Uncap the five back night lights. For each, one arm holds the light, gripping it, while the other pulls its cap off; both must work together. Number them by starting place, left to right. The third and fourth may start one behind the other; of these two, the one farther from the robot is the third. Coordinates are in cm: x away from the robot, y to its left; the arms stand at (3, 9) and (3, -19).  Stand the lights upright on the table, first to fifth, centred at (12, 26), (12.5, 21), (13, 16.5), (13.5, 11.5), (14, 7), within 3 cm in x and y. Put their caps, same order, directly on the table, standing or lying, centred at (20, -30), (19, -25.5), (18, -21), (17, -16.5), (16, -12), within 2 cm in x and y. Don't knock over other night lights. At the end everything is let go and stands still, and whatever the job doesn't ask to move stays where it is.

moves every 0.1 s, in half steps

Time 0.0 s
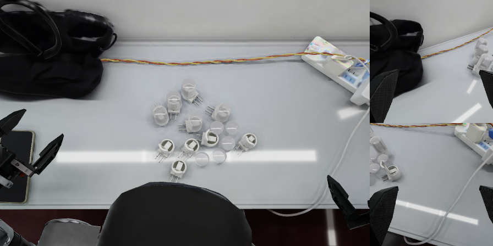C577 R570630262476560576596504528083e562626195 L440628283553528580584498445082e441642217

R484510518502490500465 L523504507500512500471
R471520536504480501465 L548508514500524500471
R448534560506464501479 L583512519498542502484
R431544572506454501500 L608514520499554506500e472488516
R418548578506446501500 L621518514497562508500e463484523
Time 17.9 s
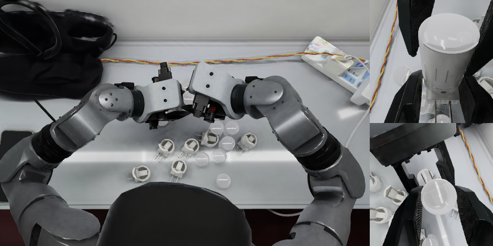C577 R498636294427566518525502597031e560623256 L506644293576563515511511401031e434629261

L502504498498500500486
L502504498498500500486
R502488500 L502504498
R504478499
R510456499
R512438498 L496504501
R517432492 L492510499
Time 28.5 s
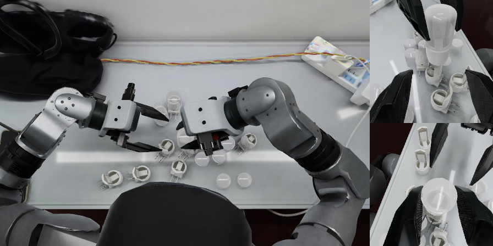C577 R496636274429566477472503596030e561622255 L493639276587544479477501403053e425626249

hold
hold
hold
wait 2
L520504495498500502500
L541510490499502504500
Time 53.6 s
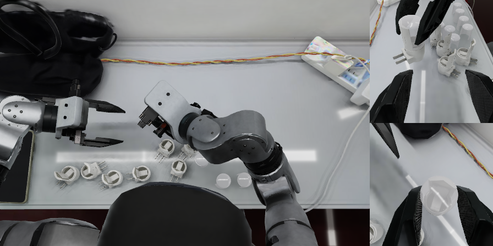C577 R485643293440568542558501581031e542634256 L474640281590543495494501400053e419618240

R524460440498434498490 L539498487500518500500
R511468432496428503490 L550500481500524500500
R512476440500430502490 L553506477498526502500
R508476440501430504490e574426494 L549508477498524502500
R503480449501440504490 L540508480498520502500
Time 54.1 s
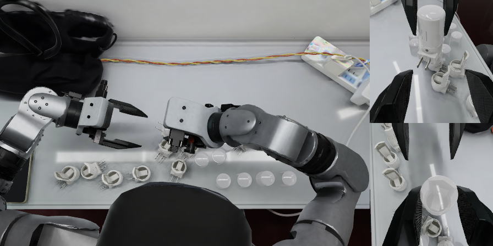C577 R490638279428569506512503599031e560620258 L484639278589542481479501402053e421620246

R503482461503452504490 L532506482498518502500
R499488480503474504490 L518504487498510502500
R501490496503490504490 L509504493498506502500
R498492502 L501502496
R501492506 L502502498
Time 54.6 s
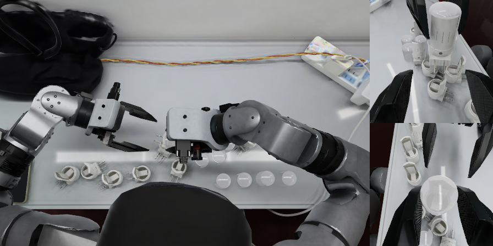C577 R490637274427568494495504600031e563616257 L487639276588542476474500404053e422622248

R501494508
R501494508
R501494508
R501494506
R501496504
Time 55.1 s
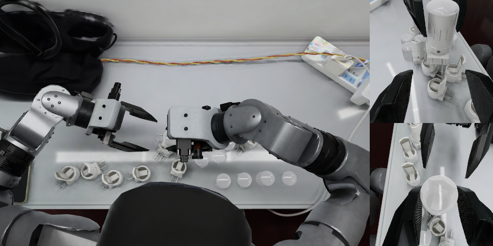C577 R490637275427568495496503600031e563616257 L487640276587542476473500404053e423622249

hold
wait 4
L520500495502506500500
L541502490504512501500
L554510485504512501500
L556522480500510502500
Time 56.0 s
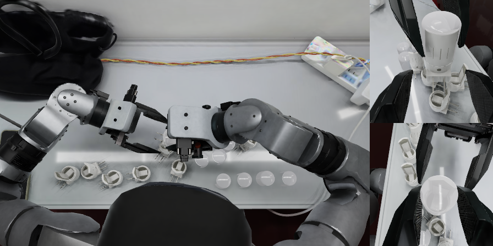C577 R490636275427568495496503600031e563616257 L494640274586542471466503406053e425624252

L544522482
L533520488
L515512494501500504463
L508506497500498502463
L500502500500498502477
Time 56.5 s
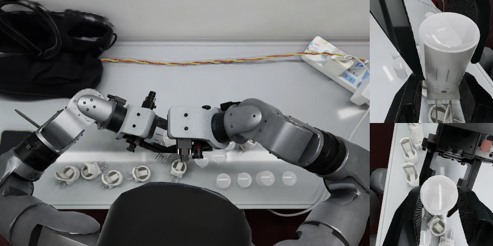C577 R490636275427568494496503600031e563616257 L499643273585543470465502406031e428627254

L500502498500500500486
L500502498500500500486
L500502500500500500486
R500490500
R500478500
R498456500
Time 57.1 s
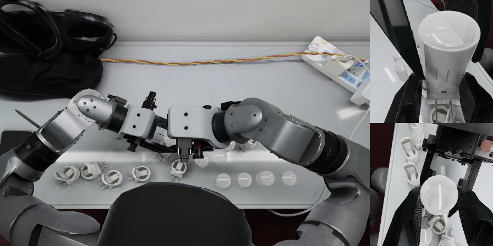C577 R490635275427569494496504600031e563614258 L500642273585542470465504406031e428627253

R496440501 L498504498
R506436497502502502490 L496506501
R521450489496504501490
R554476485496512503490 L484496498502490498490
R580498479497518505490 L465496497502480498490
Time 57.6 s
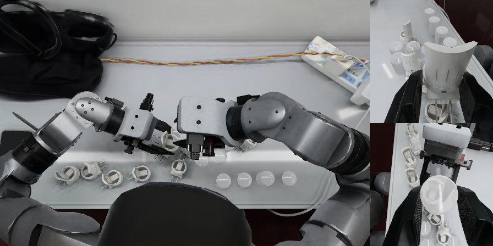C577 R497625275426568501503502600031e566609255 L497644272585545472469500405031e426626250

R599514472499522506490 L437490494502464498490
R599514468501520508490 L421482497505454495490
R601514472505520507490 L407480498507446495490
R600510478511520509490 L406470507513442492490
R603506484515520506490 L401470511515440494490e502466383
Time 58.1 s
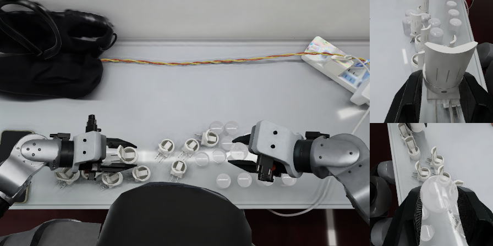C577 R520631268424564512523510597031e578610224 L477646268589546505508495400031e418613228

R608504489517520504490 L397472514516440496490e519484386
R616504492518524502490 L392478509512442500490
R619512488512526500490 L387490499507444505490
R621520482508526499490 L387490497505442503490
R620526480504526499490 L384492495504440501490
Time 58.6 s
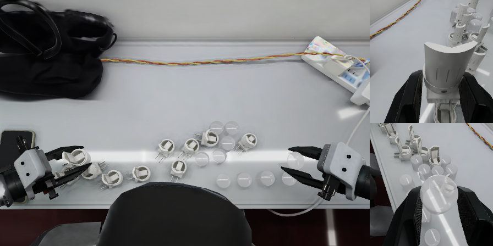C577 R545634266426558533542502591031e574616204 L454643269577544546551501414031e424610207

R614540477502524500490e486500468 L384494492502440500490
R608550475500524500490e493494481 L382496490502438500490
R574572478495514497490 L385512487500442500490e530516470
R542588484493508495490 L391526486498444500490e525528478
R514606486489502493490 L426562490498462500490
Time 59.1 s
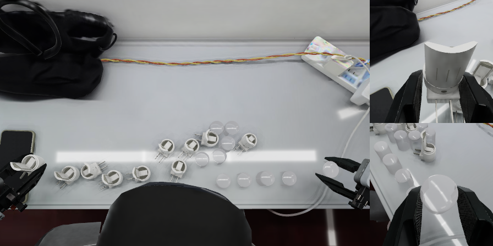C577 R563647263432559544554500584031e571619202 L431645269551542575582501443031e430614200

R504616485487500492490e496522513 L458594490494480503490
R498606486487498492490e498516514 L484606488494494503490
R498592482487498492490 L492604483492498503490
R496568484491498495490 L495582480492498503490
R496554484491498495490 L495562480492498503490
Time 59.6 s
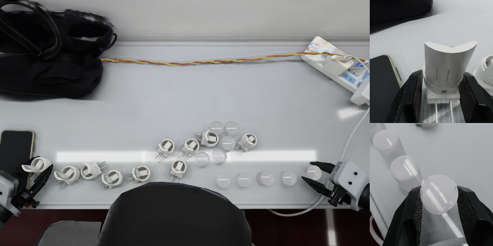C577 R563665263436565541554501584031e570625206 L427664269547542578585501448031e433628206

R496532486494498497490 L498536482494500501490
R496518486 L498518486
R496508488 L498508486
R496506488 L499504490
R496506488 L499504490
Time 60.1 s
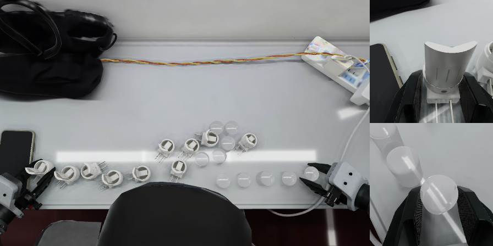C577 R563668263437567540554501584031e570626206 L427667268547543577585501448031e433630208

R497506490 L499504490
R497504490 L499502492
R497502494 L499502494
R499500496
hold
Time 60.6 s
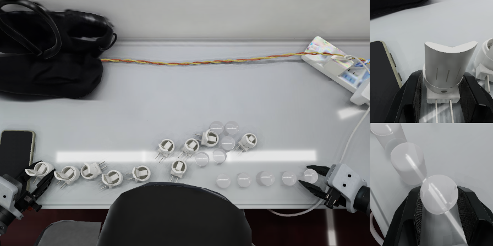C577 R563669261437567539554502584031e570625206 L427667268547543577585501448031e433629207

hold
R500500502500500502517 L500500498498500500514
R500500500500500500517 L500500498498500500512
R500500500500500500512 L500500500500500500508
hold
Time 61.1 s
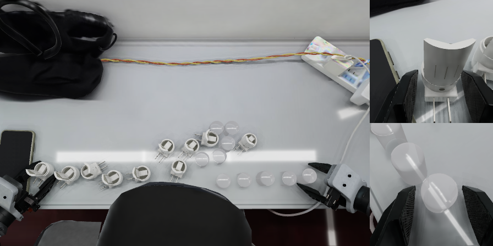C577 R563669261436567539554503584047e570625206 L427667267547544576585500447042e433629206

hold
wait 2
R506480497503500504500 L493478491
R511462492505500505500 L487456480
R520436487507500509500 L477422467
R524420487510500513500 L473400461
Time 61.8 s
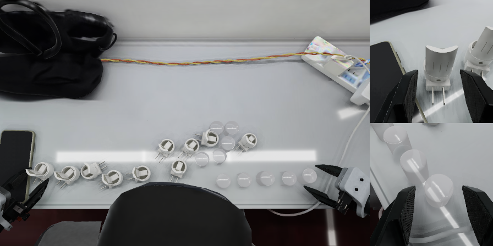C577 R565663260435564540554503584047e570623204 L425662263547545576585500448042e433624203

R523424491510500511500e517454490 L476406469
R517438492507502509500e515454494 L481422478
R509464495505502507500 L489454491
R504484501505502505500 L494476497
R505494503 L496492501
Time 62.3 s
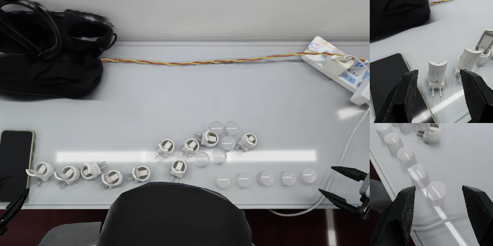C577 R568652258431558542554502584047e573616203 L422648258547544577585501447042e432615198

L496494499
L496496499
L496496499
L496498499
hold
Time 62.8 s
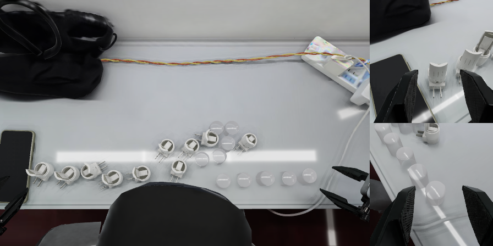C577 R568652258431558543554502584047e573616203 L421648258547543577585501448042e432615198

hold
hold
hold
hold
hold
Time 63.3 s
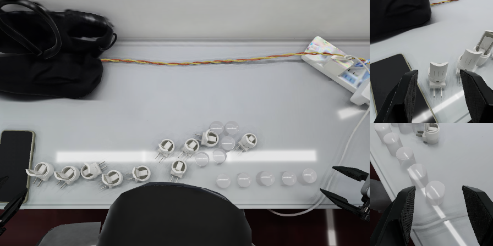C577 R568652258431558543554502584047e573616203 L421648258547543577585501448042e432615198

hold
hold
hold
hold
hold
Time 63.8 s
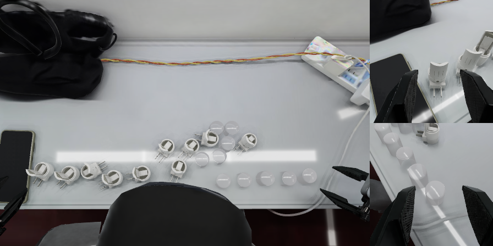C577 R568652258431558543554502584047e573616203 L421648258547543577585501448042e432615198

hold
hold
hold
hold
hold
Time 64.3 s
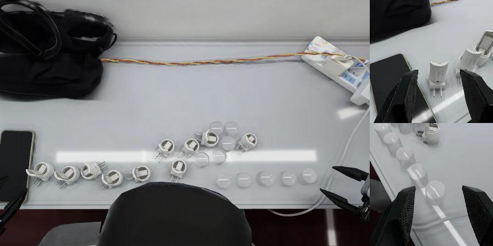C577 R568652258431558543554502584047e573616203 L421648258547543577585501448042e432615198

done
